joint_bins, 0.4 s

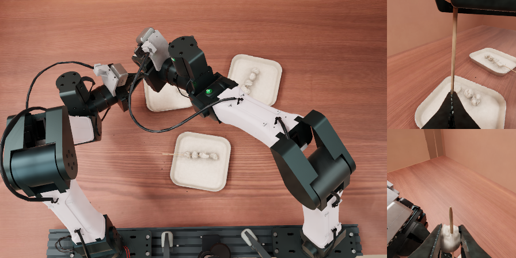R joints 41 117 80 17 -15 -3, 427 164 200, 53 78 -32, 82 -57 -4, 18. L joints 10 115 42 54 63 17, 423 174 114, 58 -81 -14, -81 -58 1, 1. Camera 19 28 894, 31 1 -95, -2 -100 -2

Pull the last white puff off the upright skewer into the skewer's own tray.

128 123 139 113 128 128 45 128 128 128 127 128 128 0
